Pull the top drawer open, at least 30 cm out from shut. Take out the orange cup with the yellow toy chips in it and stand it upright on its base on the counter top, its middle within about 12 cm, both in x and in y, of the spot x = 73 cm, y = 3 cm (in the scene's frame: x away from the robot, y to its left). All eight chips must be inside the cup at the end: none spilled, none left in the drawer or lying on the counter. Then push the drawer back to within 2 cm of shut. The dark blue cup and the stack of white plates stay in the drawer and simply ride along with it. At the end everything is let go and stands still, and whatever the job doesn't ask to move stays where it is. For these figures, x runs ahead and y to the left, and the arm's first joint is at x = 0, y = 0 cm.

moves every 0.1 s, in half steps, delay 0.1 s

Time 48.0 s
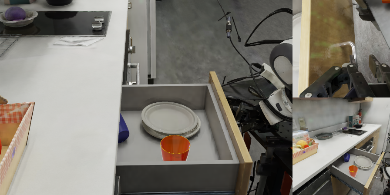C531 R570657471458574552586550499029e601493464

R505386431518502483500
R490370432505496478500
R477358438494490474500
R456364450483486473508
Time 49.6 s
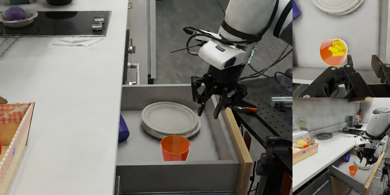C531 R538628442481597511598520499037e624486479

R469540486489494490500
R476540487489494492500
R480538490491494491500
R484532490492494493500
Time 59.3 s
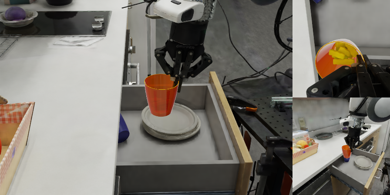C531 R518604434487599500599513501005e623486479

R414502487
R415508489
R406514489
R401516487
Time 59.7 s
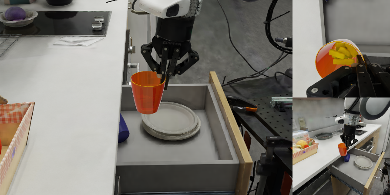C531 R509602433486599500599514501005e617487477

R397514487
R391512485
R387512485
R389514484
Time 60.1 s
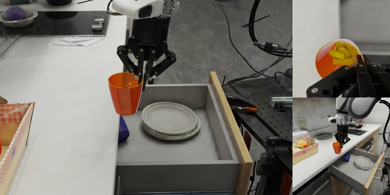C531 R497601431486599500599514501005e607489473

R388516482
R386518483
R390518483
R402532484
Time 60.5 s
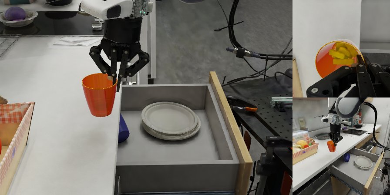C531 R482601429486599500599514501005e596494470

R416542487
R431550490
R447546492
R463544496
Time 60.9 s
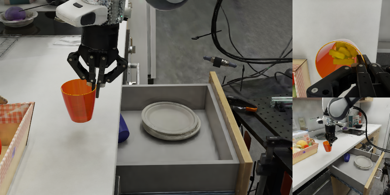C531 R472605427486599500599514501005e587500467

R474540497
R481536498
R486534498
R487528500
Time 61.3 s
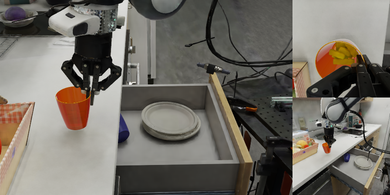C531 R469609427488599500599512501005e583502466

R487528500
R487530500
R487532500
R486528498
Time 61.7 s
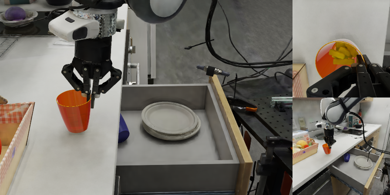C531 R470611427489599500599511501005e582503466

R484524499
R484520499
R484516499
R484516499
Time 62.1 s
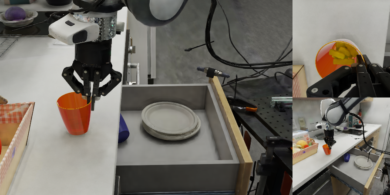C531 R470612427489599500599511501005e582504466

R486516498
R486516498
R486516498
R486516498
R486516498
R486516498
R487516500
R491512500
R494506501
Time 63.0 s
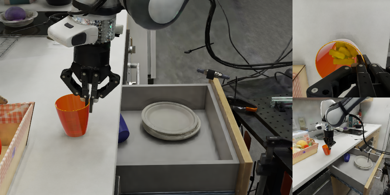C531 R468613426488599500599512501005e581504465

hold
hold
hold
R498502501500500500532
R500502500500500500532
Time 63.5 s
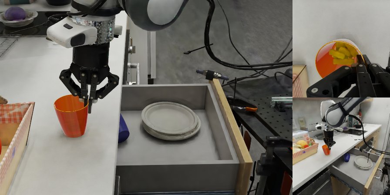C531 R468614426487599500599513501005e580505465

R500502500500500500531
R500502500500500500522
R500500500500500500513
hold
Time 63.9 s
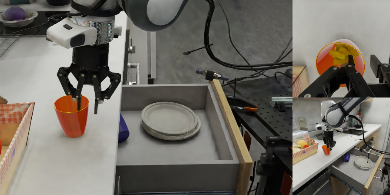C531 R468614427487599500599513501035e580505465

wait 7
R504482498
R506462499
R520432500501500502500
R534404502504500503500
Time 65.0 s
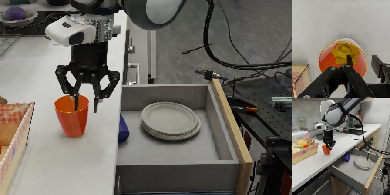C531 R467612426486599499599514501037e581504465

R569418505506502508493
R598442507509504514493
R623474513513508518500
R607494516511508515500
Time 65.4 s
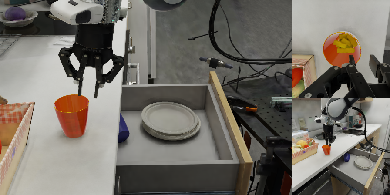C531 R471602425481598500598519501030e588499467

R611506519510508517495
R609510524509508520495
R614514526512510525500
R603510522509508520500
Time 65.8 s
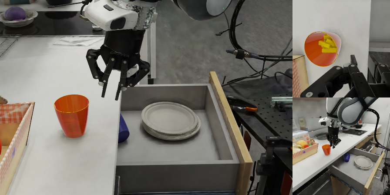C531 R483603425474596505596526500025e598493469

R608508518508508521494
R608504518507508523494
R613506519508508527500
R599504517506506522500
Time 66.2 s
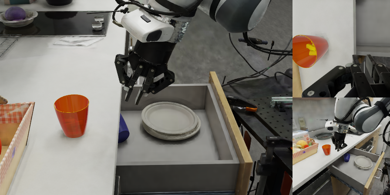C531 R495606426464593511593536499019e606490471

R604506515506506522495
R604506515507506523495
R612508513507508525500
R598504511504506522500
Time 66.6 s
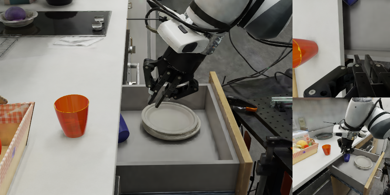C531 R507609427456588516589545498014e614488474

R599504513504506522494
R599502517507506525494
R605504521509508529500
R590500522509508524500
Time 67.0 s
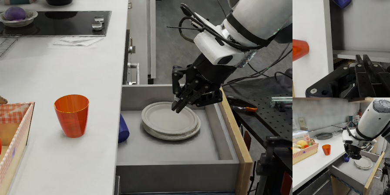C531 R519612426448584519585553498008e621486475

R590498522508508527500
R588498523509508529500
R595502524510508531500
R577500523508506527500
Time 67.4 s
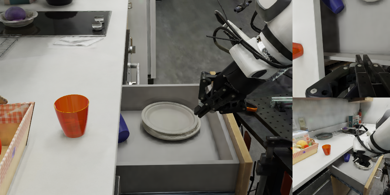C531 R532615426442578524580560497008e627486476

R577502523508504527493
R576504524508504527493
R584508522507504530495
R569504520507504528500
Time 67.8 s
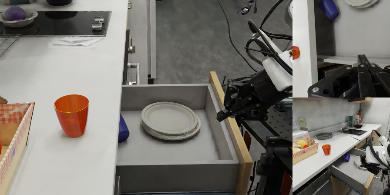C531 R545618427437572528575567498001e631486476

R569506520507504528500
R569512520506504526500
R579520518506504526499
R566520518506504522499
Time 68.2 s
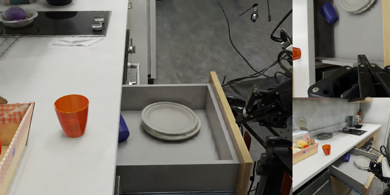C531 R556621428430564531568574500001e633486474

R565530516505506520499
R562540515505506520499
R569552514505506520499
R553542508503504516499
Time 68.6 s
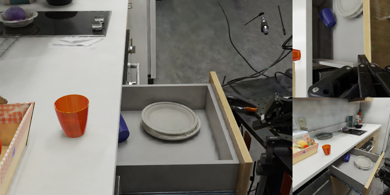C531 R566626429426558534562579501001e630487468

R535558503502504513499
R515570499501504511499
R504578498501504511499
R485588496500502509499
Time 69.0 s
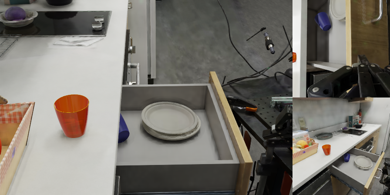C531 R573634430424554536559581501001e621490458

R470596497499500507499
R467576496498500505499
R454558495498500505499
R442538494497500508499
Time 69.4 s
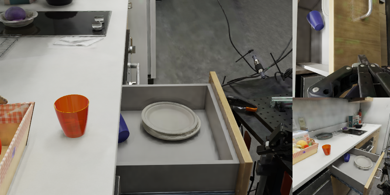C531 R571646430425554537559581502001e608498446

R432518492495498509499
R429506496495498509499
R419500496495498509499
R409496499496498511499
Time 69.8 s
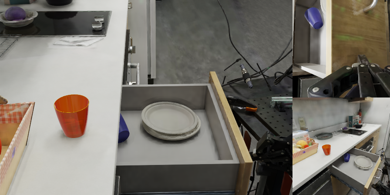C531 R563650430424553538558582501001e602502442

R395496499496498511499
R386496498498498510499
R393496498498498510499
R395496497500498509499
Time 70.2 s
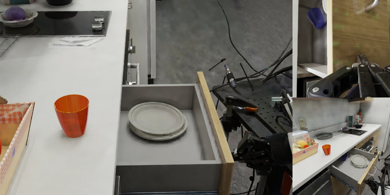C531 R550650430422550538555584500001e597503443

R395498497500496509499
R403498497500496509499
R399498497500496509499
R396498496500496509499
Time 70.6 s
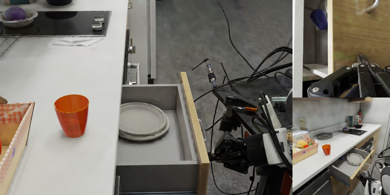C531 R537650430421547538551586500001e593506444

R401498496499496507499
R396498496499496507499
R394500495497496508499
R400500494497496508499
